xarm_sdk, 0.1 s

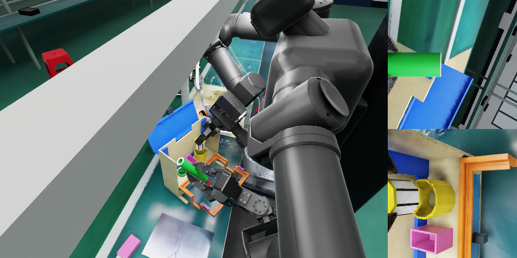R 262 -18 153, 43 -12 -90, 29 96 1, 43. L 210 179 227, 91 -32 -25, -20 -88 42, 27. Camera 47 545 788, 29 -67 -69, -92 -40 0
right.set_servo_cartesian([262.1, -18.3, 152.8, 179.5, 26.4, 163.0])
right.set_gripper_position(337)
left.set_servo_cartesian([210.4, 178.8, 226.9, 120.2, -60.7, 43.5])
left.set_gripper_position(210)

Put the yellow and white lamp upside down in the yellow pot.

right.set_servo_cartesian([262.1, -18.5, 152.7, 179.5, 26.3, 163.0])
right.set_gripper_position(239)
left.set_servo_cartesian([210.8, 178.7, 228.1, 119.8, -60.8, 43.9])
left.set_gripper_position(111)
